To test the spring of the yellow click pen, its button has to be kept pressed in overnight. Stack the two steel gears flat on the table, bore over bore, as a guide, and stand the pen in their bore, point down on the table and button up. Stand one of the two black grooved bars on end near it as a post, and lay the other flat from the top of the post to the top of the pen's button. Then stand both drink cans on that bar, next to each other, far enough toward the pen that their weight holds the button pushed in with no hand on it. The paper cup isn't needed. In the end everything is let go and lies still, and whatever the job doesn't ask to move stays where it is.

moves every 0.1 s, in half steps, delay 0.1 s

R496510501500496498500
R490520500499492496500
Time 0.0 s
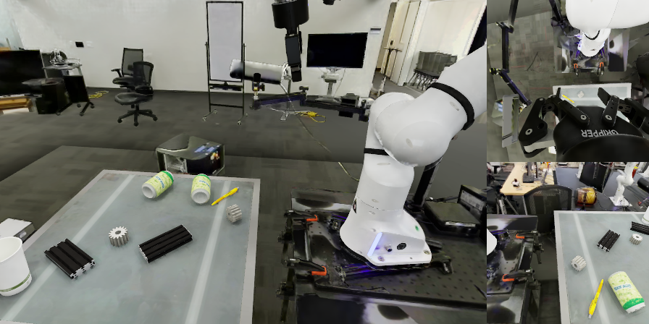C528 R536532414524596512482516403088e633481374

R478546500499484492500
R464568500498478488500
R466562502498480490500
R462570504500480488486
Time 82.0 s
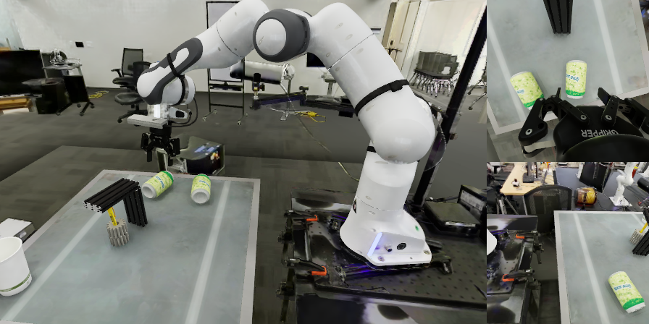C528 R428620458491597476408501538088e528508418

R488600488
R486592488503504504500
R485568492501504506500
R483548495501504506500
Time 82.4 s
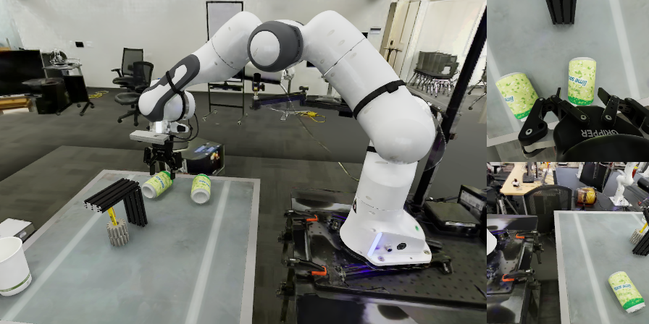C528 R429635456493597476408503539088e525513418

R481528497501504506500
R482516499501504508500
R480510499501504508500
R482508499499504506500
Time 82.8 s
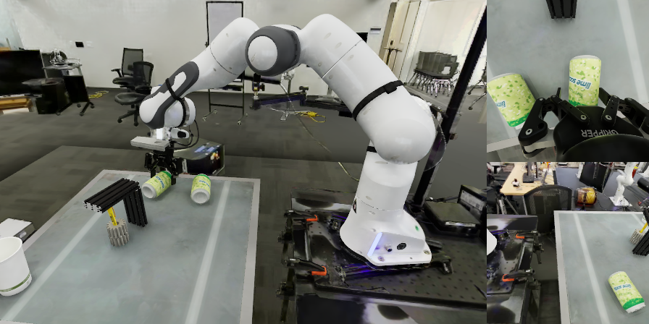C528 R429637456493597476408503539088e524515419

R483508497499504506500
R483508497499502506500
R486508498
R490508500
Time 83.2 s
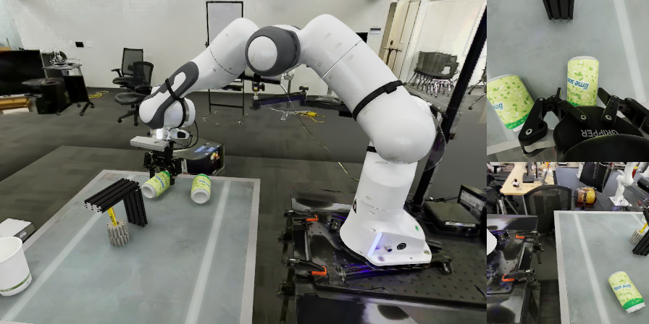C528 R428637456491597476408501540088e524516419

R494506501500500502460
R496502501500500502460
R496498501500498502460
R498498500500498500460
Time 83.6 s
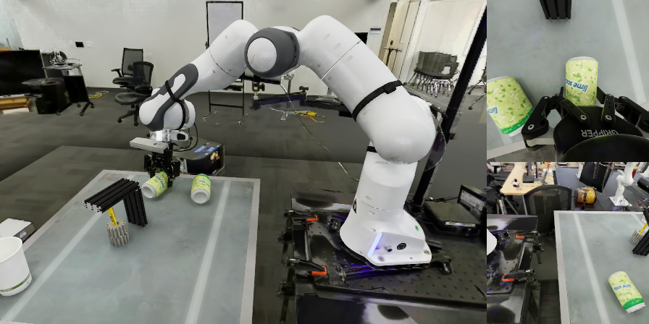C528 R427638456489597476409500541067e524516419

R500498500500498500460
R500498500500500500460
R500498500500500500460
hold
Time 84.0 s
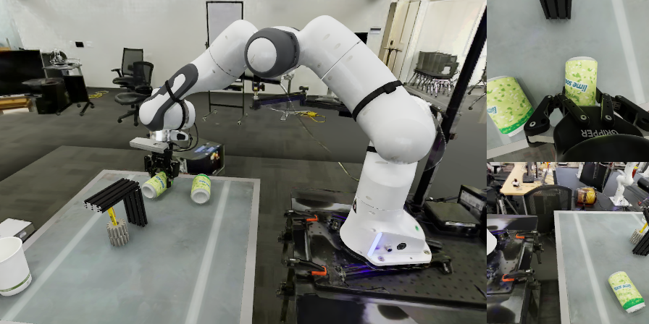C528 R427638456489597477408500540067e524516418

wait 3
R500488500
R500480500
R500454500508498497490
R500426500515498495490
R503394493531496491490
R508370486544496486490
R516360473552498483490
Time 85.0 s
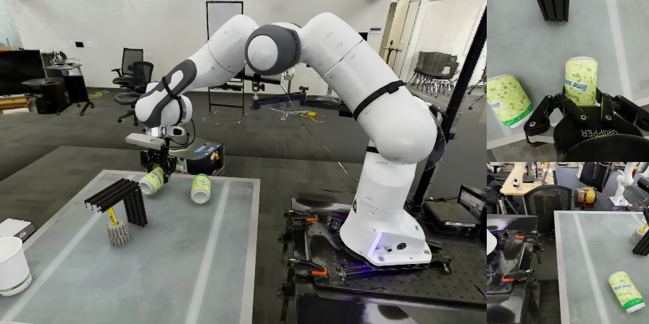C528 R424630457491599487407496536067e524512413

R522358464554498483490
R527362459556500484490
R532368460556500484490
R533374458554500485490
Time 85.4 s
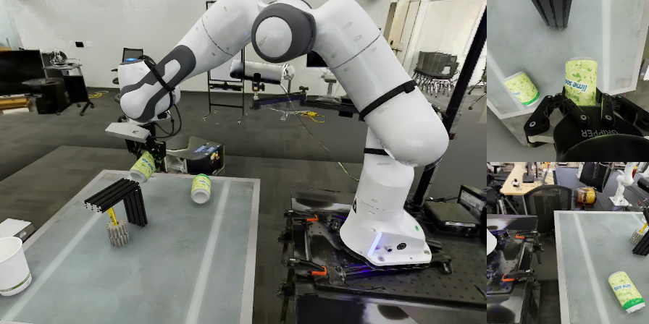C528 R421611450497599515405493531067e525502398

R533378456554500485490
R530380452554500485490
R526382451556500484490
R521384446557500486490
